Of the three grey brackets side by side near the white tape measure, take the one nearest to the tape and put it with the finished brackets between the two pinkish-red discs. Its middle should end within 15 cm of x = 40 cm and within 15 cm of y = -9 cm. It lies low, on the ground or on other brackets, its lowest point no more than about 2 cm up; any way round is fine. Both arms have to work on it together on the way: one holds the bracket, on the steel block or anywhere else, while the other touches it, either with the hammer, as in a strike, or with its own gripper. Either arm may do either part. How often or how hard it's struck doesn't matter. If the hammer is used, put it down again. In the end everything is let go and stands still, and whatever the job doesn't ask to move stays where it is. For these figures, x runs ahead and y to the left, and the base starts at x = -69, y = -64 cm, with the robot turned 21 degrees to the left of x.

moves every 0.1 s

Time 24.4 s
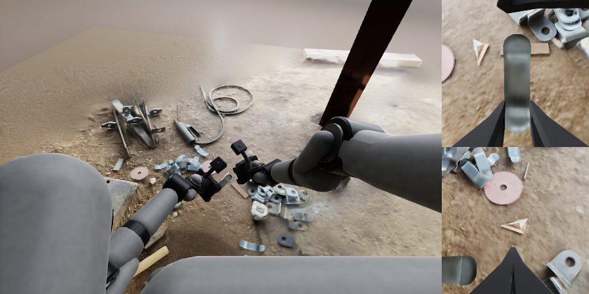C545 R514669385458571556580500559000e549561311 L498673368551576541561501421023e446598273

R498501497 L499497503
R499501498
R499501498
R499501498 L501498501
R499500498 L501498501
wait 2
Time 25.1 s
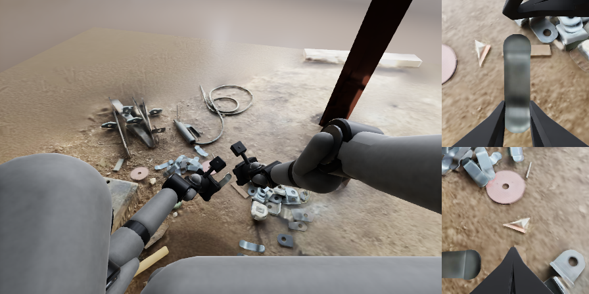C545 R514669384458571556580500560000e549562311 L498673368552575541562500421023e446598273

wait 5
R498500499
R495500498
R495500498
R495499499
R495500498
R496500498
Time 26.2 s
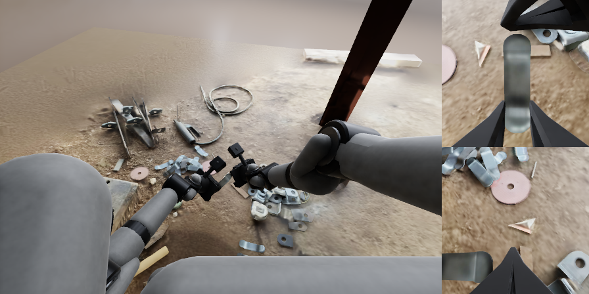C545 R511670383457571556580501560000e548563311 L498673368552575541562500421023e447598273

R497500497
R497499498
R496500497
R495500497
R496500497
